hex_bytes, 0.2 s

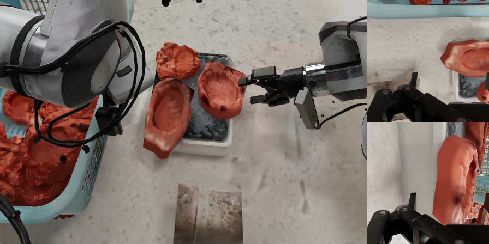R 166 850 534, -87 48 9, -47 -88 6, 88. L -114 617 346, 0 100 0, 19 0 98, 88. Camera 954, 0 89 46, 100 0 0

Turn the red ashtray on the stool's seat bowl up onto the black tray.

7FC7FC7FD800800800000800800800800800800000
